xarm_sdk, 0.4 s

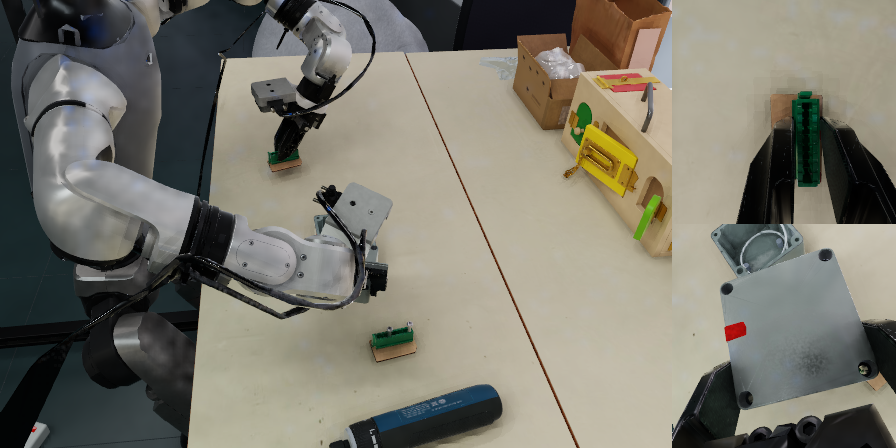R 268 -213 90, 16 67 -72, 97 -26 -2, 75. L 202 125 38, -48 -13 -86, -29 96 1, 14. Camera 224 -698 580, 6 76 -65, 100 -8 1
right.set_servo_cartesian([268.0, -213.3, 89.7, -178.5, -43.5, 74.2])
right.set_gripper_position(799)
left.set_servo_cartesian([202.0, 125.1, 38.1, 179.0, -30.1, -162.7])
left.set_gripper_position(152)

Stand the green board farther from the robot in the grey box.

right.set_servo_cartesian([268.1, -213.4, 89.9, -178.7, -43.5, 74.2])
right.set_gripper_position(639)
left.set_servo_cartesian([218.8, 84.7, 67.7, 179.0, -30.6, -143.6])
left.set_gripper_position(0)
